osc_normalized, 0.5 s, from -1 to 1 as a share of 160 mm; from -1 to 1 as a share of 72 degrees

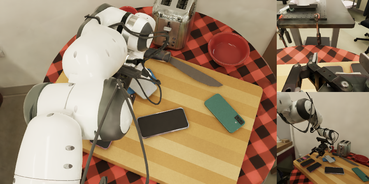R 448 152 170, -92 -1 -38, 0 100 -2, 88. Camera 98 -146 1146, 43 21 -88, 44 -90 0

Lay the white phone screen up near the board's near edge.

[0.357, -0.089, -0.061, -0.028, -0.061, -0.465, -1.00]
